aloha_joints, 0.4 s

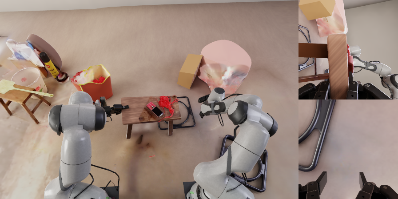R joints -39 55 20 -102 -34 151 -19, 590 -501 79, 0 1 -100, 36 -93 -1, 64. L joints -15 40 26 -122 -100 77 76, 548 127 332, 17 -98 -2, -17 -5 98, 29. Camera -93 6 1365, 56 -3 -83, -6 -100 0
[-0.267, 0.702, 0.462, -2.124, -1.743, 1.351, 1.331, 0.32, -0.686, 0.964, 0.352, -1.776, -0.595, 2.627, -0.323, 0.72]

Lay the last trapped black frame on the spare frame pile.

[-0.273, 0.702, 0.458, -2.129, -1.739, 1.350, 1.337, 0.00, -0.545, 1.039, 0.320, -1.629, -0.546, 2.566, -0.126, 0.72]
